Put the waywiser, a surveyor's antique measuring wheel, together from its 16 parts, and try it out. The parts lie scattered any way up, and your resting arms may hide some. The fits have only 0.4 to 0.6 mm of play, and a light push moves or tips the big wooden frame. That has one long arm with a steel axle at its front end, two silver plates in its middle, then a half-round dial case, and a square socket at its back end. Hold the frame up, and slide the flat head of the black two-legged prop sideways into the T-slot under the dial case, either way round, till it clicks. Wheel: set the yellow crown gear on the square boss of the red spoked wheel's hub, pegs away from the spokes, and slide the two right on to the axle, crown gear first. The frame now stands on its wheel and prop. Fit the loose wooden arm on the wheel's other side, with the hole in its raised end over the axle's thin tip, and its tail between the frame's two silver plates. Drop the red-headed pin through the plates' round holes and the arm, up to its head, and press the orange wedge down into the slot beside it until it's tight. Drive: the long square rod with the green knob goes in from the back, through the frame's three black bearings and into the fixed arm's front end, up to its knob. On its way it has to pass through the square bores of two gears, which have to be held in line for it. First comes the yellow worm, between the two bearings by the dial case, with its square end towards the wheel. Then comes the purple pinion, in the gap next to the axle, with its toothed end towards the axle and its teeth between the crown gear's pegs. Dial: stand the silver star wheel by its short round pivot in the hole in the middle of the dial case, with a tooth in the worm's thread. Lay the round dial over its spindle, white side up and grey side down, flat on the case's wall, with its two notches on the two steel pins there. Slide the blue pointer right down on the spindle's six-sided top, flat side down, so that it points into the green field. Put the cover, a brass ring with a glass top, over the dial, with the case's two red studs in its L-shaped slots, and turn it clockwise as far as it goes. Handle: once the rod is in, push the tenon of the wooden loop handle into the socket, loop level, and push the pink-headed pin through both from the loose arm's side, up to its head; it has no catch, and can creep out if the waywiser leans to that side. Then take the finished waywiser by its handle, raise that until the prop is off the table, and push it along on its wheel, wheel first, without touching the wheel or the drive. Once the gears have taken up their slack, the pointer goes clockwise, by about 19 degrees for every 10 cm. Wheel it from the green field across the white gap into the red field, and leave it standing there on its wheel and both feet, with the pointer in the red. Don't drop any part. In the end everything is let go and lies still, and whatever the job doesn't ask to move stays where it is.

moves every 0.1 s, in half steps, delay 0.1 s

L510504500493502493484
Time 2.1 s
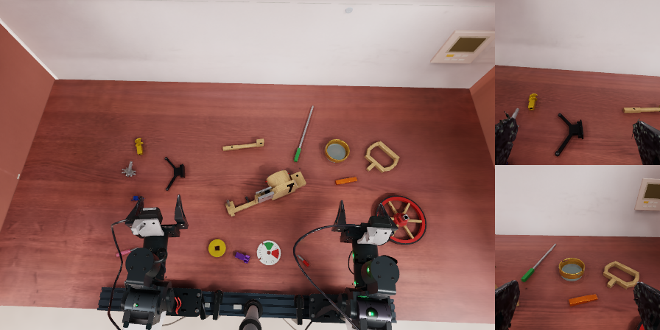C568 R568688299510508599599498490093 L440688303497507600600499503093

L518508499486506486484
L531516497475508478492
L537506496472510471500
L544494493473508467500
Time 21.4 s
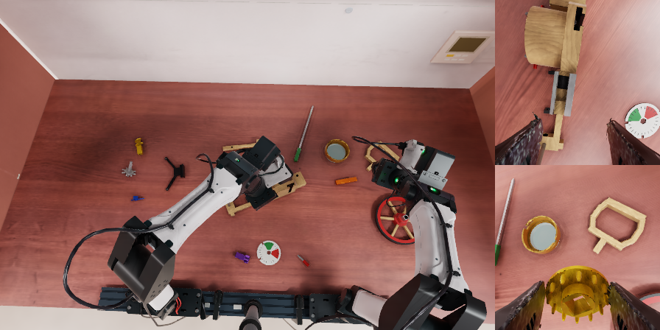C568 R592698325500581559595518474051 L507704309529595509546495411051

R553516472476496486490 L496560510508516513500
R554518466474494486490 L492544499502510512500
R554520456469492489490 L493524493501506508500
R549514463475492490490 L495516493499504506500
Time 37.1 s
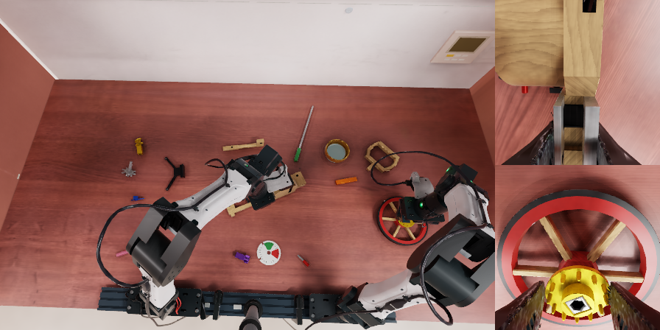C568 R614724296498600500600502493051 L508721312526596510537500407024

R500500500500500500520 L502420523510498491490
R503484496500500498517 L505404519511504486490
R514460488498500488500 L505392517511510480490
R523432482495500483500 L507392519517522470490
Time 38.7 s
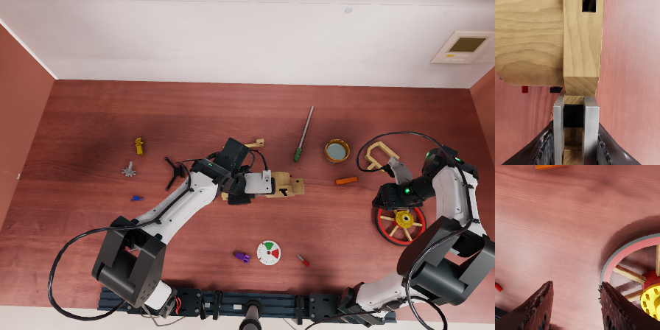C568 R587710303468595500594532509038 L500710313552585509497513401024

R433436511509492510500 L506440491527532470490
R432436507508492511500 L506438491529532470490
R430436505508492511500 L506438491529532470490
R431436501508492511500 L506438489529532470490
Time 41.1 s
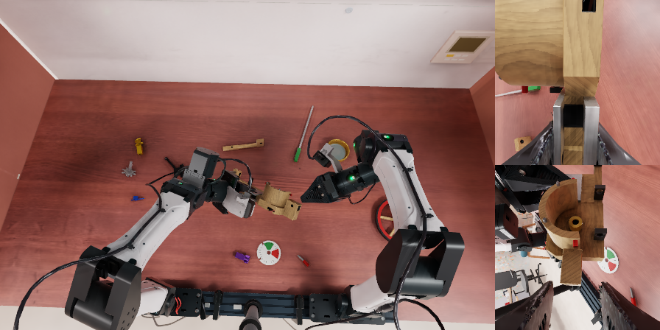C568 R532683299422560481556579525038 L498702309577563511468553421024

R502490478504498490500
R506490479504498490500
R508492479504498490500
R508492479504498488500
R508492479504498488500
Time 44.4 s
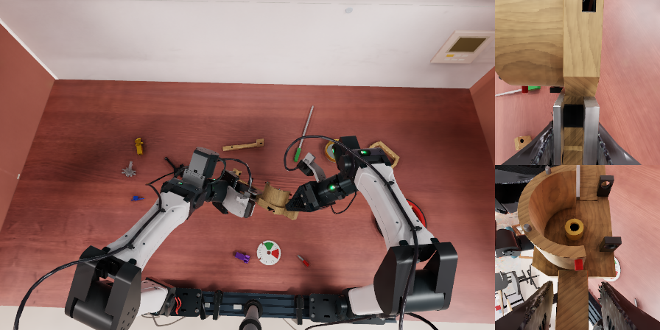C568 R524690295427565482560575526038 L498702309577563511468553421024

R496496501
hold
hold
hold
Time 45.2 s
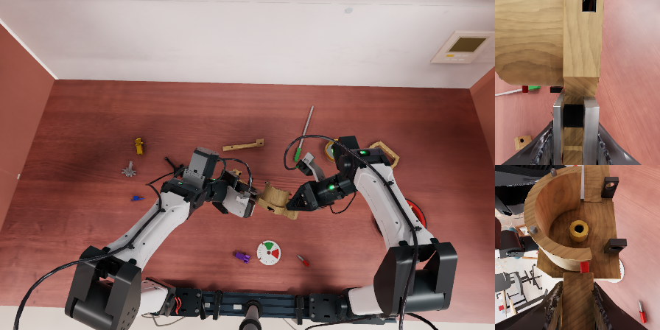C568 R523689295426565482560576525020 L498702309577563511468553421024

R500500500502498500480
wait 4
L502500498500502500520
L500500500500502500520
L500500500500500500516
R498498502 L497510493
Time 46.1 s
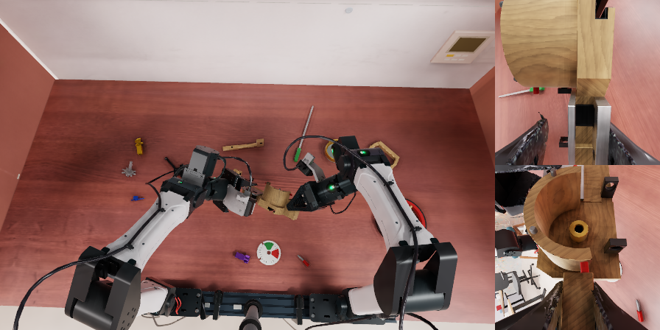C568 R524690295427566482561575527020 L499700310578562512469554422043

R496496501 L497514493
R496496501 L495514493
R496496501 L492498497500500502500
R496496501 L488484502
R496496501 L468466499
R498496502 L454446498506500499500
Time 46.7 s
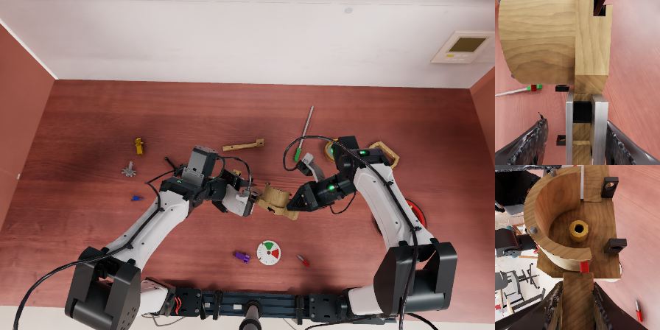C568 R524690295427566482560575527020 L497700310577563511469551420043

R498496502 L447438501511498498500
L445440501509498495500
L448484508496490497489
L453522516486480498489
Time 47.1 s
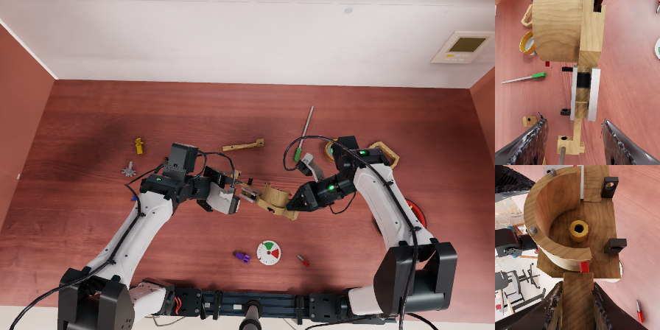C568 R523690295426565482560575527020 L487694310576563514473551418040

L452542522480470497494
L445556523474462496500
L440566518466458494500
L439566516464456494500
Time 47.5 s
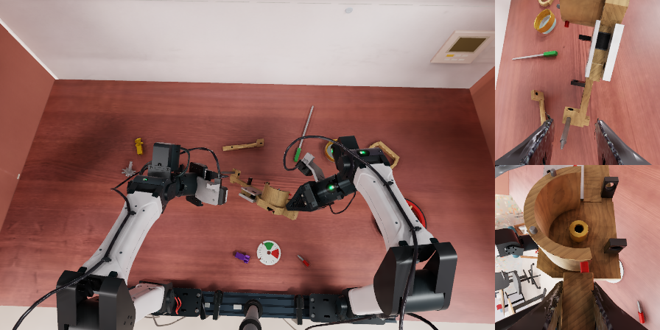C568 R523690295426565482560576527020 L478696316575562525487549414032

L437564514465454492500
L435564512465452490500
L434566507465452490500
L435566503465452490500
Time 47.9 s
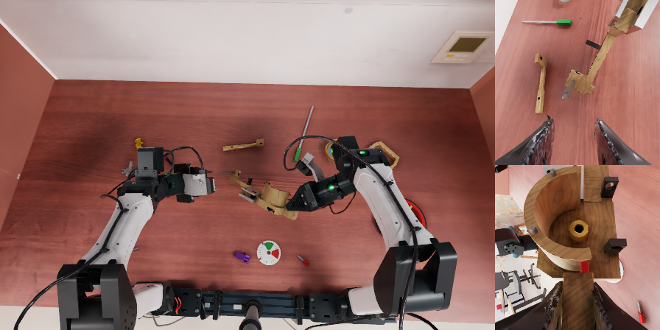C568 R523690295426565482560576527020 L468702320570561536511541409032

L433564499465452488500
L432562497466452486500
L432562495466452484500
L435562491468452485500
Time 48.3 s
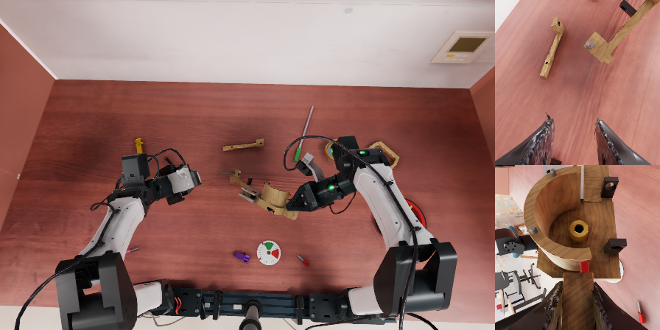C568 R523690295426565482560576527020 L457708323564561546536530411032

L438562486468452483500
L438562482468452483500
L437560479469452481500
L437560475469452479500
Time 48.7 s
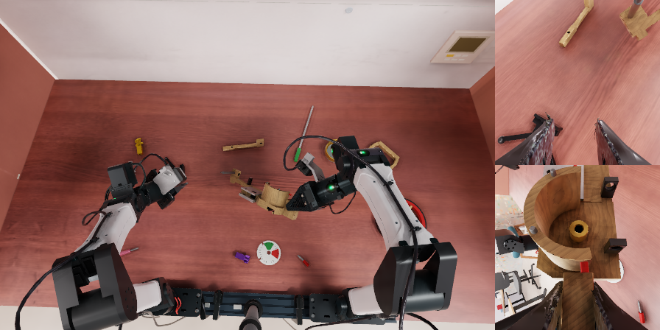C568 R523690295426565482560576526020 L445714323556560557561517423032

L439558474471452479500
L444556470473454479500
L464546472476466484500
L470546473478468484500
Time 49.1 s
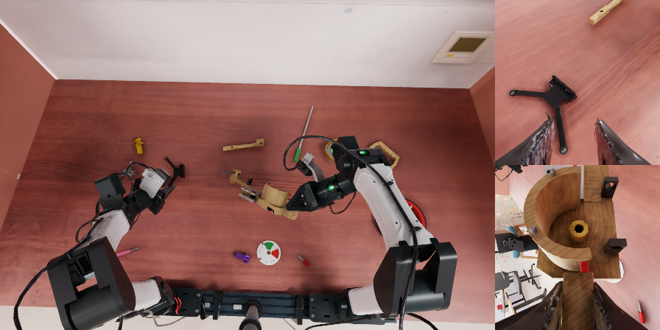C568 R523690295426565482560576526020 L435718321548560565578506437032

L472544475480470485500
L472546473478470484500
L480542474480476487500
L492538485486484489500
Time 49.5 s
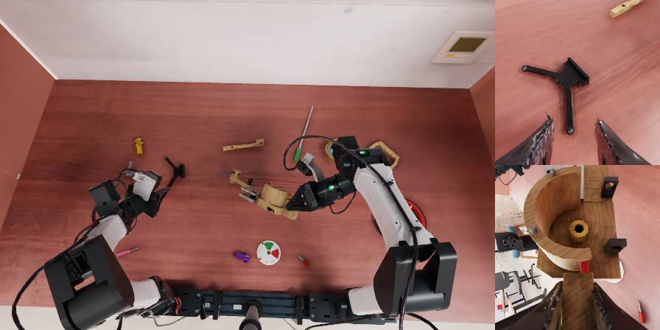C568 R523690295426565482560576526020 L431721320543559568585499448032

L501536492489488492500
L507538495489490494500
L511538494489492494500
L513538494489494494500
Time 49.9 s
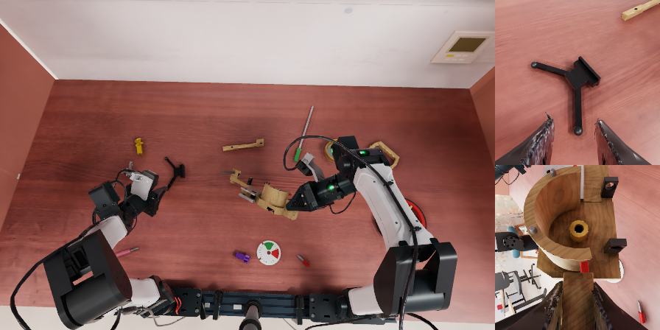C568 R523690295426565482560576526020 L429722322541557571587499451032

L515538494489494494500
L514534490487496494500
L511532484487496496500
L509528483488496498500
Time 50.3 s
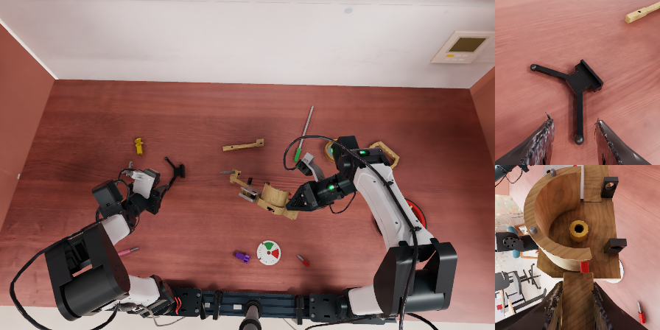C568 R523689295426565482560576527020 L430723324541556572588497452032

L509528483488498498500
L509528483488498498500
L509528483488498498500
L507524485490498498500
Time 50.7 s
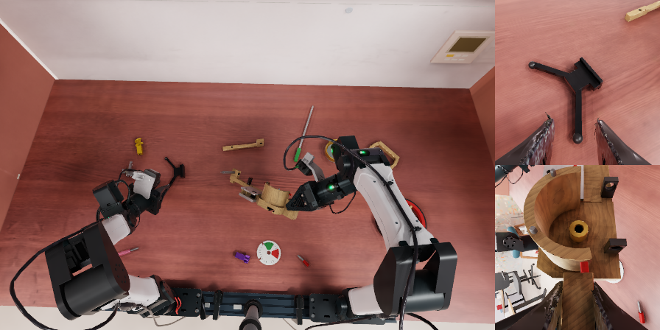C568 R523689295426565482560576527020 L431725323541558571588496453032

L504514490494498499500
L501508496
hold
hold
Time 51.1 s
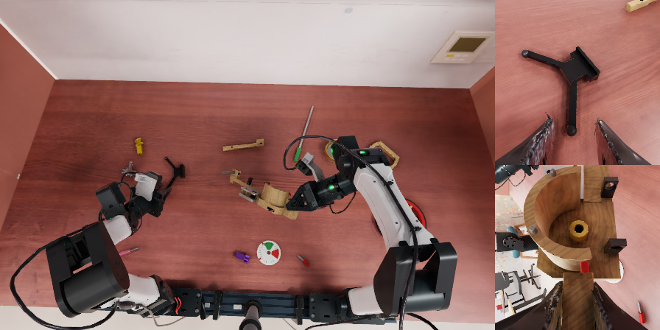C568 R523689295426565482560576527020 L431726322540560570589494454032

hold
hold
L497494516504500501500
L494488534508500503500
L499496544506500503500
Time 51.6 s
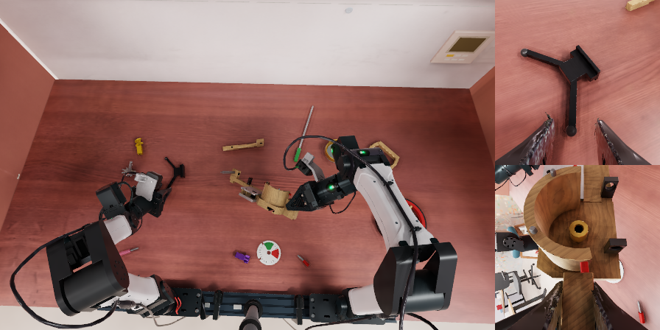C568 R523689295426565482560576527020 L432727322540559569588494454032

L498500550506500503500
L494498548506500501500
L496500536
L499500530504498501500
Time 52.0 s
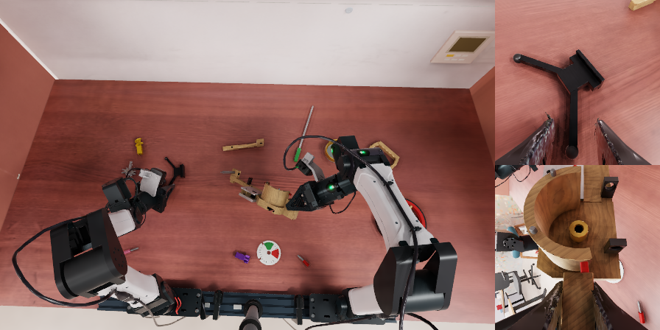C568 R523689295426565482560576527020 L433730326541559569588494453032

L500500526
L496496524
L496496524
L496498522504498503500
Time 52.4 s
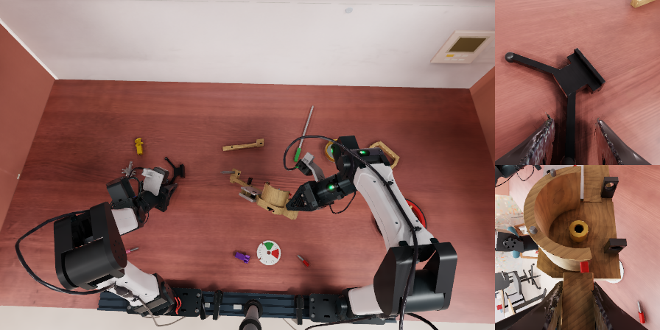C568 R523689295426565482560576527020 L434732327541560569588493453032

L499502520
L499502520502498500500
L497500518
L495498515
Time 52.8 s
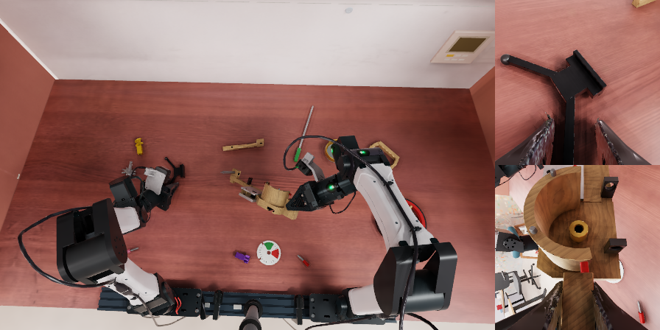C568 R523689295426565482560576527020 L435733328541559569588493453032

L496498513
L494498513
L494498513
L494498513
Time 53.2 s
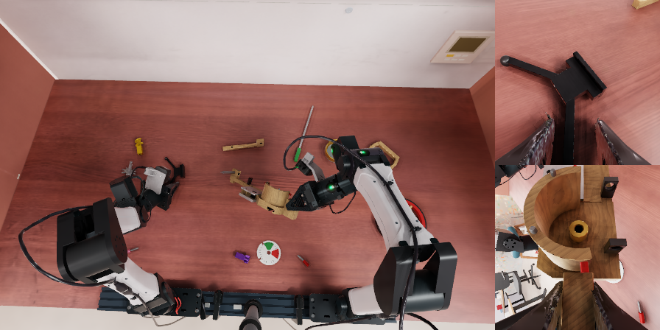C568 R523689295426565482560576527020 L435733329541559569588493453032

L494498511
L494498509
L495498507
L497498506
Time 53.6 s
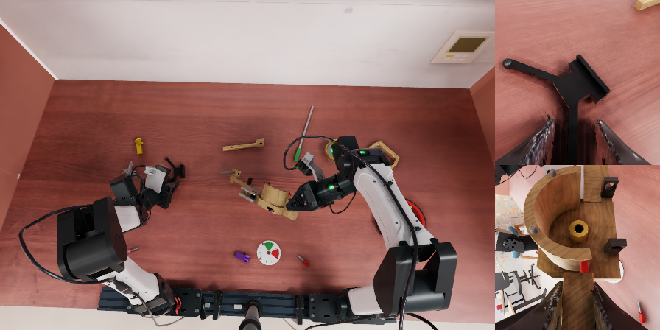C568 R523689295426565482560576527020 L435733329541559569588493453032

L497498504
hold
hold
hold
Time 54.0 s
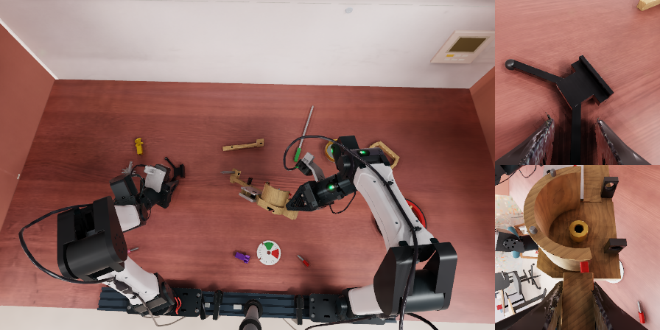C568 R523689295426565482560576527020 L435733330541559570588494454032

L500498500500502500468
L500498500500502500468
L500498500502500500490
L500498500502502500495
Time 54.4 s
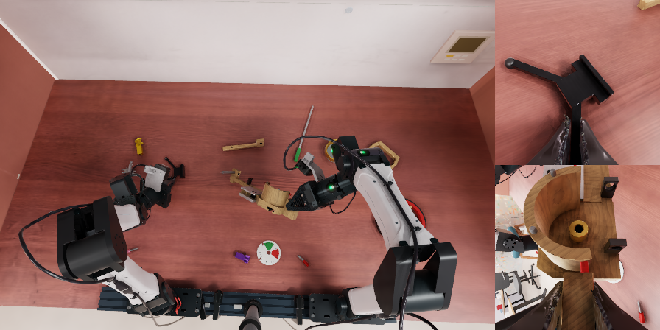C568 R523689295426565482560576527020 L435733330541560569588493454006

L500498500502502500495
L500498500502500500495
hold
hold
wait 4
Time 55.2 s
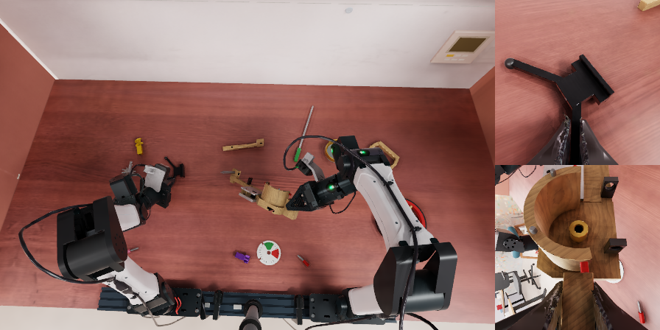C568 R523689295426565482560576527020 L435733330540559570589494454006

hold
R496502513510502504490 L503502496
R491504527519502507490 L503502496
R483504542529502511490 L503502496
R477500541532502515490 L503502496
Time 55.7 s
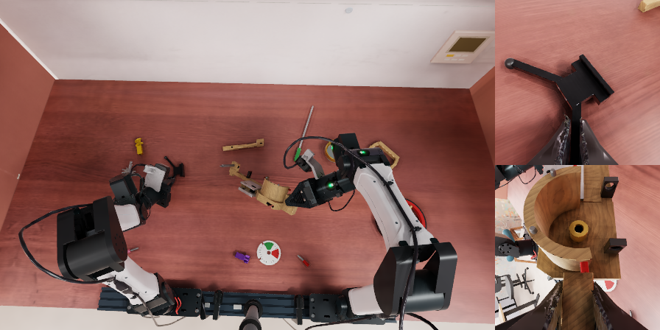C568 R522690301425565490559573536020 L434733330540559570589494454006

R474496536531500519490 L498486498
R471492526531498521490 L494468501502498500495
R468484523533498522490 L500440502504500499495
R468476521533496522490 L507418507508502499495
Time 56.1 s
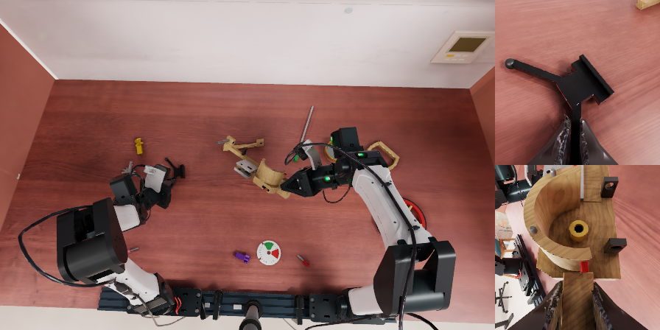C568 R520691311420560504554568550020 L435732329541561568588492454006

R470468511531496521490 L525414498508504491495
R472462508531494521490 L541418486505504481495
R478466496523494518490 L543434483504504478495
R479468492520494515490 L553438476501504472495
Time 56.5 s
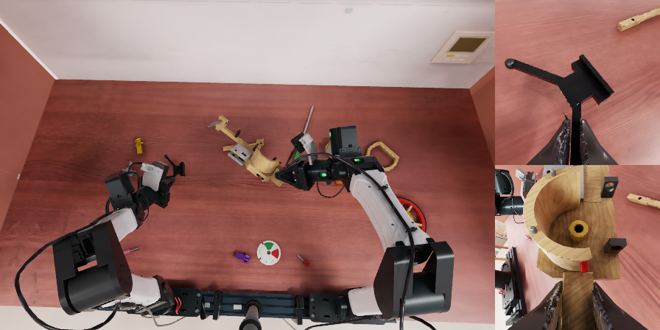C568 R516688319415550515547559566020 L439720327544557569588489453006

R479468490522494514490 L562440470497504467495
R479466492526494514490 L568432467498504463495
R484472487516494513490 L551446476499502471495
R484470485514494512490 L549450472497504471495
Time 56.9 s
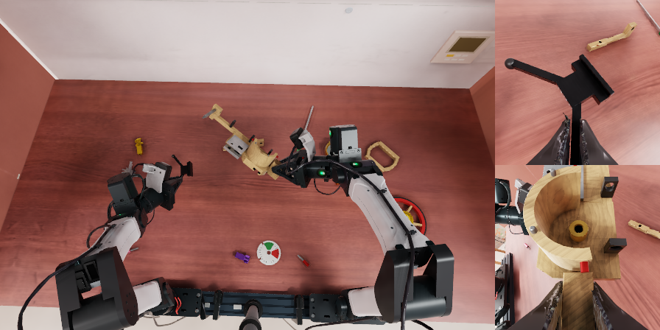C568 R513685321412542520542553574020 L447711323552550569585478451006

R484470487520494511490 L557450465493506466495
R482464489526492512490 L566440456494508463495
R487472482516494511490 L550452470495506471495
R487470480516492511490 L550454468491506470495
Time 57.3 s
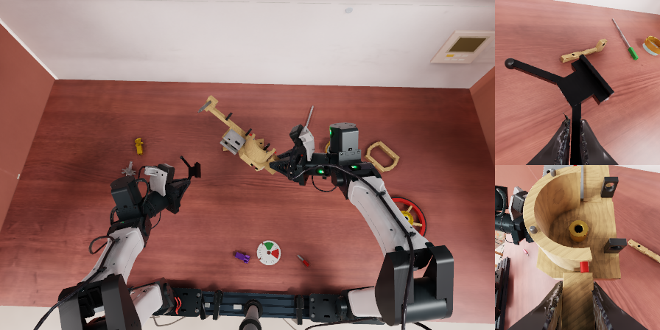C568 R512681323409535522537545581020 L455704318560543567580467449006

R487468482520492511490 L555454462487508467495
R485462483524492512490 L564444456487510465495
R484458477526492512490 L564438456488512464495
R484458475524490512490 L566438456484514463495
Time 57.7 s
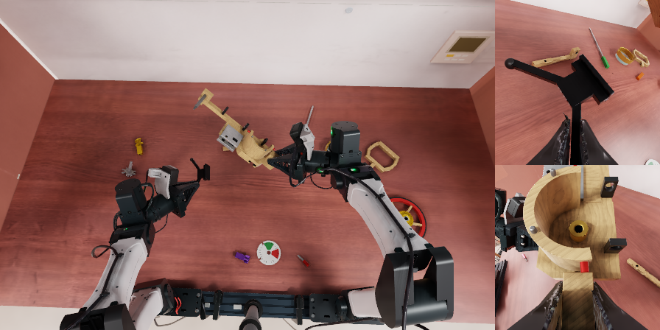C568 R510677325407527524532534588020 L464696313569536563572455447006

R486460473524490512490 L562442458482514465495
R490474476515494507490 L559438461483514467495
R494488475 L555430464487514469495
R495494479 L554422468489516470495
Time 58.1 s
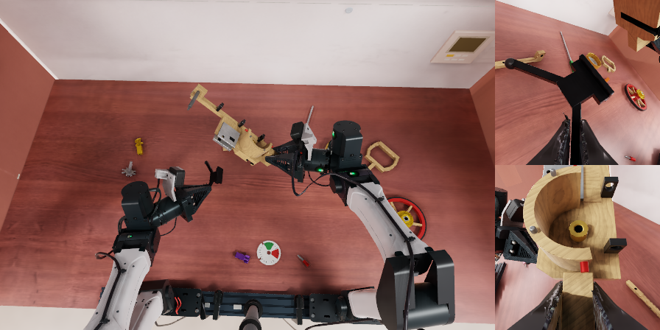C568 R508673324405520522527526593020 L473688308577529556561443446006

R499496482 L555420464487516469495
R499498482 L553416462485518471495
R499496484 L549416463486516471495
R498496488 L533428475491512478495
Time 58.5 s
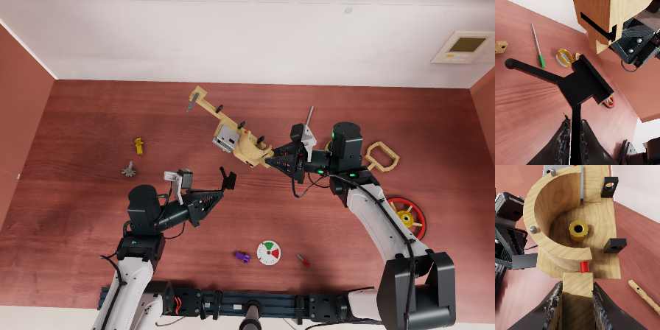C568 R508672322404520521526527593020 L482679301586521546546429446006

R499496496 L532440481489512482495
L533444485488512484495
R501504504 L535444487488512484495
R501504504 L526450492492508487495
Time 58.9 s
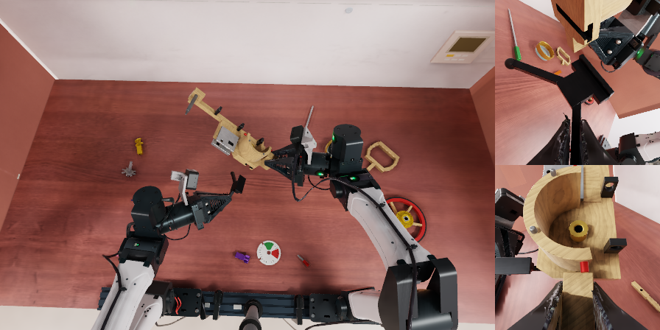C568 R508672321404519521526526593020 L486675298590518540538422450006

R501502504 L515460507495504491495
R501502504 L510468516501502494495
L509470522505500495495
L509470520505500497495
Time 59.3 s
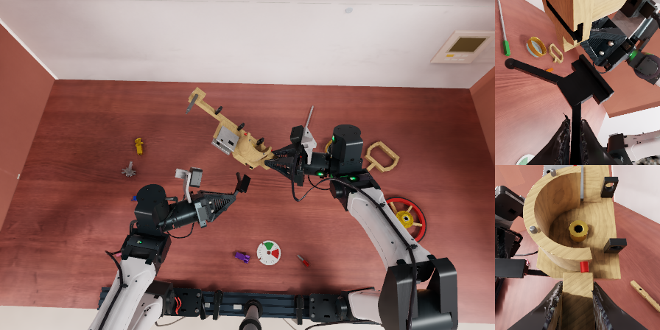C568 R508672322405520522527526593020 L489674298591517537534419453006

L507472521
L506472523506498499495
L505470521509498497495
L504468515509498497495
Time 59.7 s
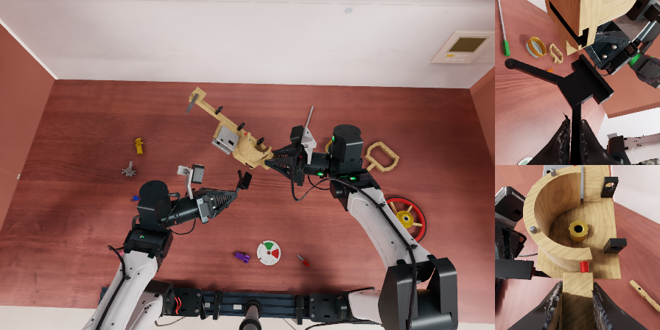C568 R508672322405520522527526593020 L490675300592517537534418454006

L502470512506498499495
L502470511506498499495
L502470511506498499495
L502470511506498499495
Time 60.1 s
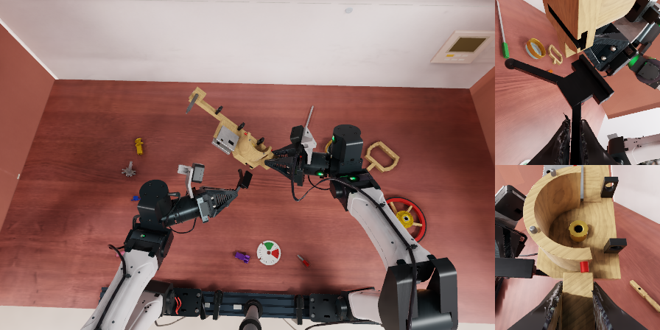C568 R508672322405520522527526593020 L490673301592516537533418452006

L500478510506496499495
L499490506
L499496504
L500496502
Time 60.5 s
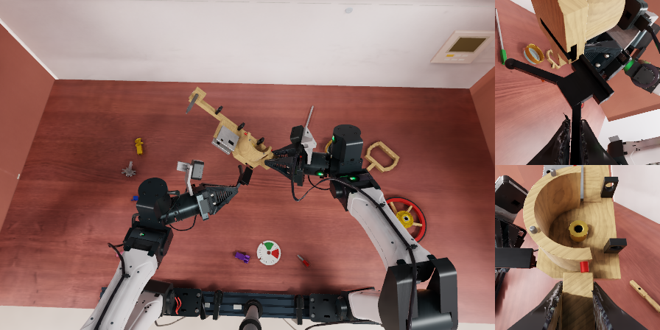C568 R508672322405520522527526593020 L490671302591515538533419452006

L500496500
L500494500
L500494500
L500494498
L500496498
L500496498
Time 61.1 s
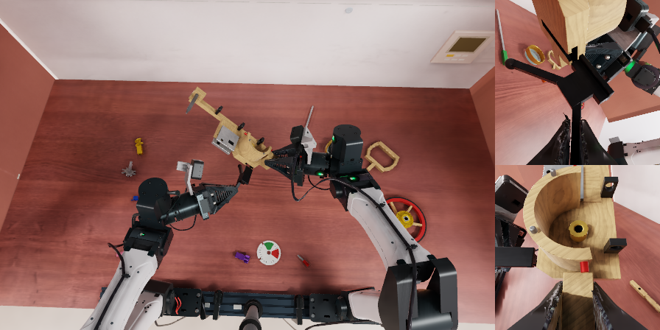C568 R508672322405520522527526593020 L490671302591515539534419452006

hold
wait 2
L497504506
L496506510
L496512512500500500495
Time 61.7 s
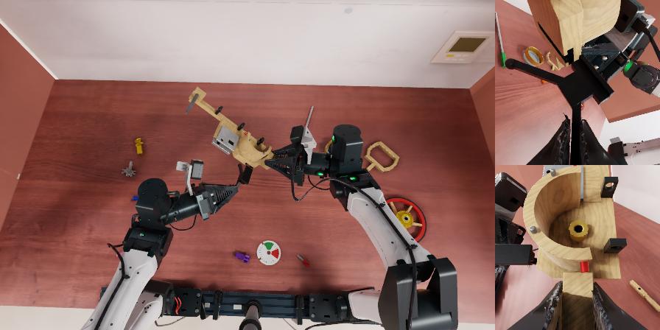C568 R508672322405520522527526593020 L490670302591514539533420450006

L496514510
L497514506
L496512501
L496510501
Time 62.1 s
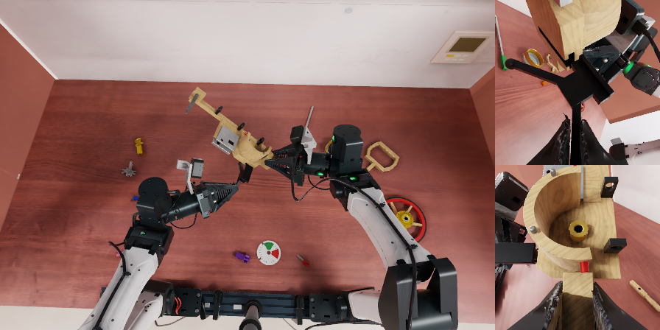C568 R508672322405520522527526593020 L490670303591513539533420450006

L496512501
L496510501
L498510500
L500508498
L500506498
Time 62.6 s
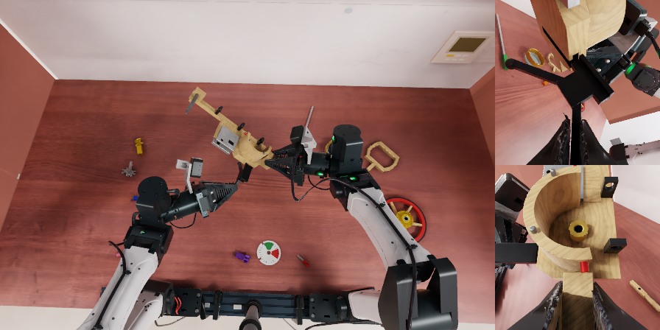C568 R508672322405520522527526593020 L490671303591514539533420450006

L500506498
L500504500
L500504500
hold
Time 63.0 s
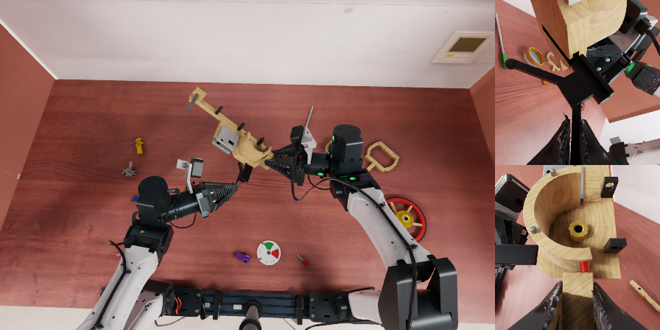C568 R508672322405520522527526593020 L490671303591514538533420450006

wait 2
L500504500
L502506502
L500506502
L500506500
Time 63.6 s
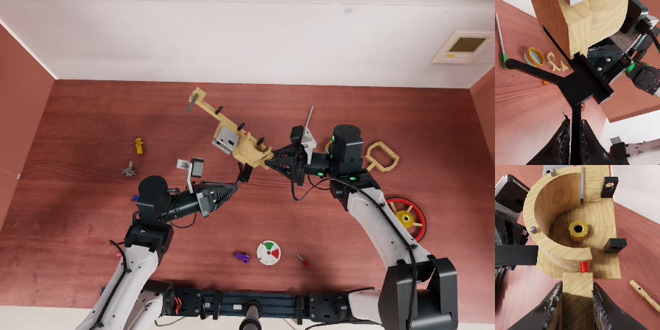C568 R508672322405520522527526593020 L490672304591514538533420450007

L500504500
L500504500
L500504500
L500504498
L500504498
L500504498
L500504498
L500504498
L500504498
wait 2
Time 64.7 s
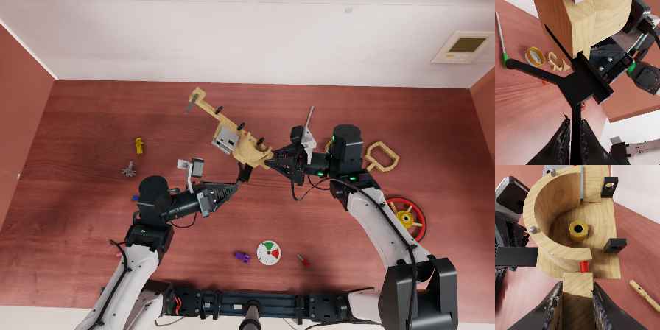C568 R508672322405520522527526593020 L490672304591514538533420450007

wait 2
L501500504
L502500511502500502495
L505504517
L507502521
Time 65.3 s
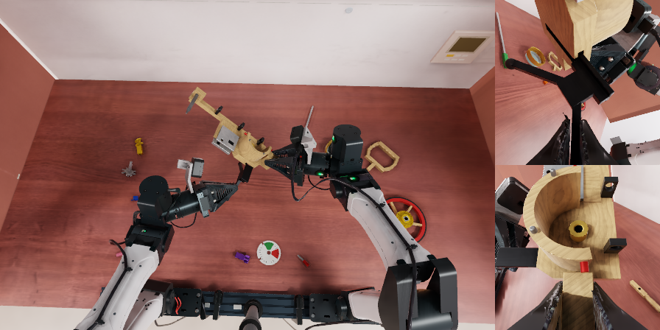C568 R508672322405520523528526592020 L490673304591514538533420450007

L508498526
R499498494 L508498528
R497494491499496504490 L508496528
R494494489499494504490 L507494530
